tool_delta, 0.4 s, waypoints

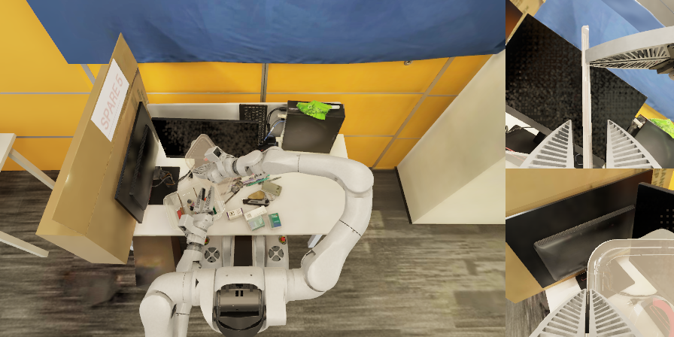R -227 1097 600, -75 62 23, 42 17 89, 1. L -185 1181 557, 14 -1 99, 81 -57 -12, 41. Camera 1473, 1 87 49, 100 -1 0

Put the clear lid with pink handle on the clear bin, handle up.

R500500500500500500499 L499499500500500499492
